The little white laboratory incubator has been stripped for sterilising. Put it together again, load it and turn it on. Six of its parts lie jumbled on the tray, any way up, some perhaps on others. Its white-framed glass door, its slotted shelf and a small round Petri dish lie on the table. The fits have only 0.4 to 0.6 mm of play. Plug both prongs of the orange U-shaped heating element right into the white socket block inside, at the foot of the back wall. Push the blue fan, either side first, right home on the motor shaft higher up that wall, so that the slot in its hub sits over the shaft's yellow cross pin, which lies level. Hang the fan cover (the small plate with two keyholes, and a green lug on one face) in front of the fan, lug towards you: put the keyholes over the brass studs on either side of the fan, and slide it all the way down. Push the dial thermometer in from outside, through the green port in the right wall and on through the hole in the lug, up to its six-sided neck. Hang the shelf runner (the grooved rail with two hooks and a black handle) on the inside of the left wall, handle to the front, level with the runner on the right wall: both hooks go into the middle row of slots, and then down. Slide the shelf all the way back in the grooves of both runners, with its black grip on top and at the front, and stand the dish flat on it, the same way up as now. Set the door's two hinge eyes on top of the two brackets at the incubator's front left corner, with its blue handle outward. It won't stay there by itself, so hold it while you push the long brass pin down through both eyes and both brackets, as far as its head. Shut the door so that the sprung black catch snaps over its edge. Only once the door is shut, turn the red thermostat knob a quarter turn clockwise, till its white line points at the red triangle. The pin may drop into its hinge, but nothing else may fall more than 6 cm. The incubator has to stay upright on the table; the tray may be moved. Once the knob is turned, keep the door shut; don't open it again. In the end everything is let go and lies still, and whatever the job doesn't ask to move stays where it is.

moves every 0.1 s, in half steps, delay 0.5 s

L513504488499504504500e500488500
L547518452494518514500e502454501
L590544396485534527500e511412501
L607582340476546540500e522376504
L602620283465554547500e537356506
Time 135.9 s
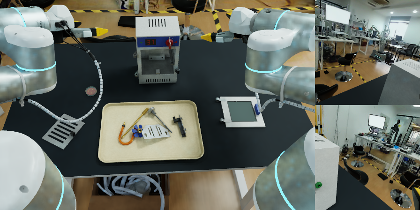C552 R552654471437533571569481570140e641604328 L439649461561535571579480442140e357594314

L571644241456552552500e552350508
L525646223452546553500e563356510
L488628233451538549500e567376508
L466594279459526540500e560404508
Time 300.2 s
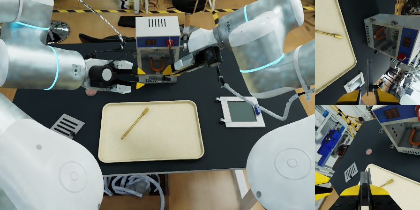C552 R504652400421559516558565549009e625544328 L487647391564560548508432573022e392528321

R496510509495510533492e530558496
R490508509495512535492e530562496
R491508513496516537492e530566496
R490506517496520537492e528568494
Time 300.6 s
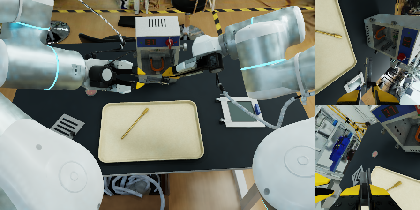C552 R504654401414549515550574545009e629550328 L487647391564560548508432573022e392528321

R491506519496522537492e526572495
R489504522498524536492e523574494
R495508526495528535492e521576492
R495510528495532533492e517576493
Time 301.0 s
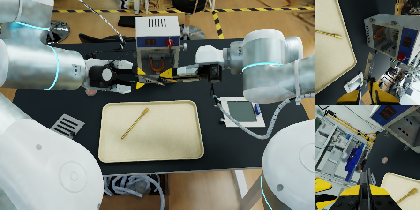C552 R501656402405525520531587539009e635563328 L487647391564560548508432573022e392528321

R498516532494534531492e514576492
R500520531491536527492e510578493
R503526532490536524492e508576492
R502528531489536520492e504574493
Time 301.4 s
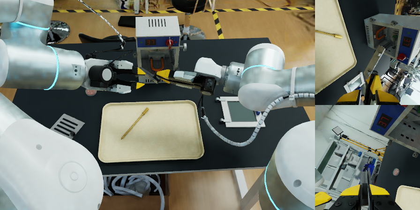C552 R497657406406501535513593535009e640577327 L487647391564560548508432573022e392528321

R504536530487536514492e502570491
R503540524485534513492e500568492
R504542522484532511492e498564492
R504546515481528507492e495558491
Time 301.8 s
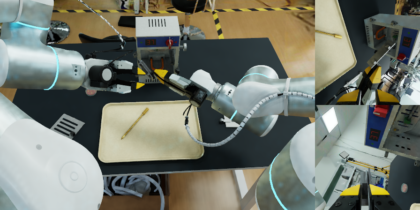C552 R496660411419484556502596529009e642592327 L487647391564560548508432573022e392528321

R501546512481526505492e495554491
R503544510484522502492e494550493
R501544504484518500492e494542493
R503540503485516500492e494536493
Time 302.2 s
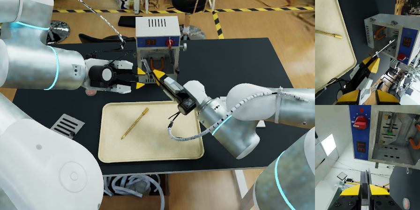C552 R495666417437483575498598521009e642605326 L487647391564560548508432573022e392528321

R501532502488514501492e494530493
R502526501492510500492e496522495
R502518499494504500492e498514494
R504510501e501506496
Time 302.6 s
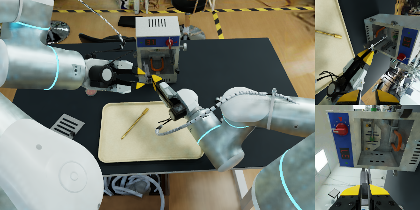C552 R494674419450491586498600510009e640615325 L487647391564560548508432573022e392528321

R507504502
R507502504
R507504502
R507504502
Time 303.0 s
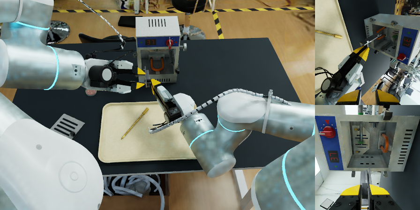C552 R493680419457497590499600503009e639620325 L487647391564560548508432573022e392528321

R504502501
hold
hold
hold
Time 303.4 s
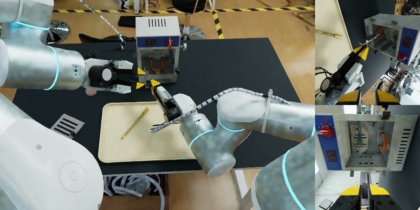C552 R493680419457498590499600502009e639621325 L487647391564560548508432573022e392528321

hold
R499502513
R498504523
R496502532
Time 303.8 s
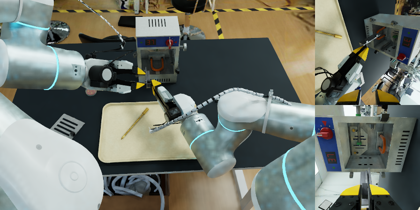C552 R494680419457498590499600502009e639621325 L487647391564560548508432573022e392528321

R491496521
R489496522
R488500524500500500492
R490498532
R491496521
R492498523
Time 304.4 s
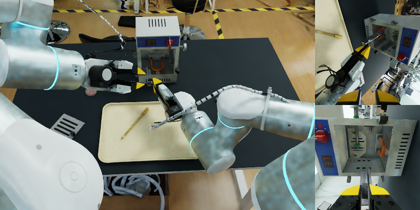C552 R494682422458499591499600501009e639621326 L487647391564560548508432573022e392528321

R488500524
R490498532
R489496522
R491496521
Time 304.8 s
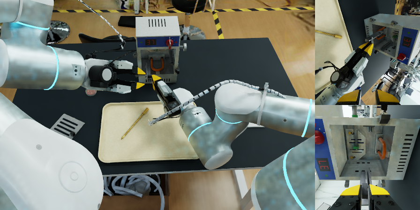C552 R494682427458499591499600501009e637622329 L487647391564560548508432573022e392528321

R488498524498500501492
R490496532
R489494522
R491496521
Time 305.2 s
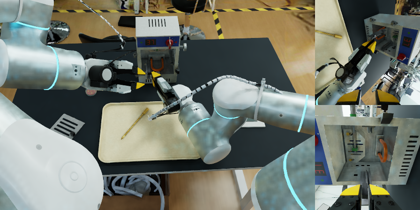C552 R493683432458499591499600501009e635621332 L487647391564560548508432573022e392528321

R489498522
R489496526
R490496524
R489496520
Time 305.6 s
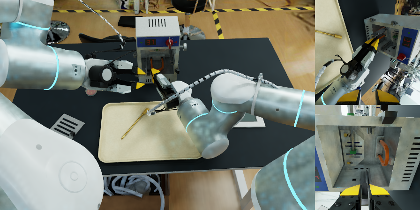C552 R493683436459500591499600500009e634621335 L487647391564560548508432573022e392528321

R489496520
R488494518
R490494517
R491494513
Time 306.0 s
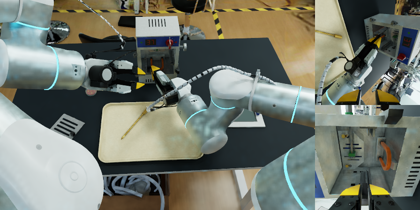C552 R493683441459500591500600500009e632621337 L487647391564560548508432573022e392528321

R491496513
R490496509
R490494509
R490494509
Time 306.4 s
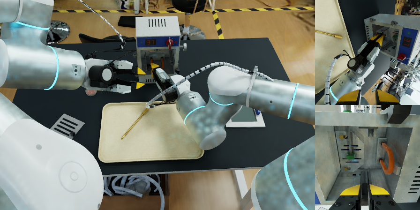C552 R492683445459500591500600500009e630621339 L487647391564560548508432573022e392528321

R490494509
R490494509
R490494507
R490494509
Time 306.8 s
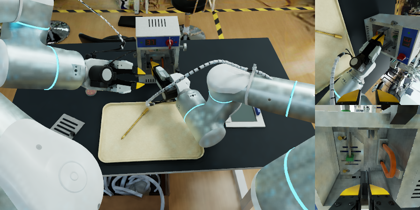C552 R492683447459500591500600500009e630621341 L487647391564560548508432573022e392528321

R490496509
R490494509
R490494509
R490494509
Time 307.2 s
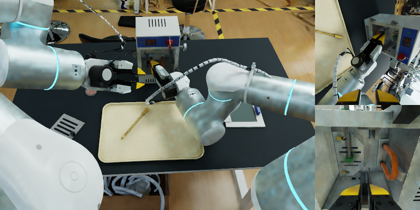C552 R492683448459500591500600500009e629621342 L487647391564560548508432573022e392528321

R490494509
R491494507
R490494503
R492496500
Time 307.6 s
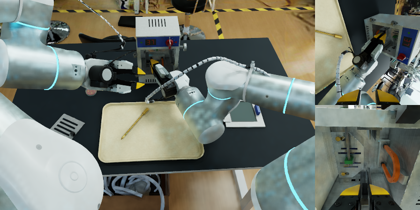C552 R492683450459500591500600500009e628620343 L487647391564560548508432573022e392528321

R489496499
R492496500
R492496500
R494496500
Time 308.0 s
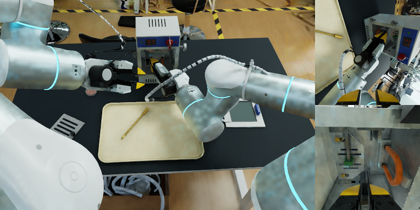C552 R492683452459500591500600500009e627620343 L487647391564560548508432573022e392528321

R496498499
hold
hold
hold
R498498501499500498492
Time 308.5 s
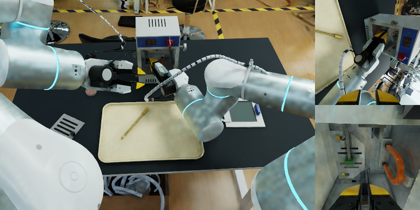C552 R491683452459500591499600500009e627620344 L487647391564560548508432573022e392528321

R496498501
R496496501499502498492
R496498499
R493498498500502500492
R494498500
R495500497
